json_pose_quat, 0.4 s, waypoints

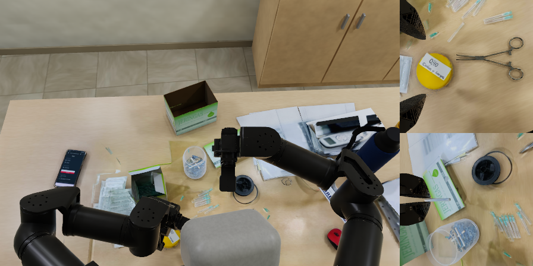R 506 -28 167, 37 1 -93, 0 100 1, 5. L 258 156 49, -1 -2 -100, -94 35 0, 92. Camera 2 36 1196, 49 2 -87, 2 -100 -1
{"right": {"position": [0.506, -0.028, 0.167], "rotation": [0.190, 0.002, 0.982, 0.004], "gripper": 0.005}, "left": {"position": [0.258, 0.156, 0.049], "rotation": [0.009, 0.568, -0.823, 0.007], "gripper": 0.092}}

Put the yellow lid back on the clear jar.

{"right": {"position": [0.519, 0.034, 0.170], "rotation": [0.206, 0.000, 0.979, 0.004], "gripper": 0.000}, "left": {"position": [0.250, 0.157, 0.033], "rotation": [0.004, 0.572, -0.820, 0.001]}}
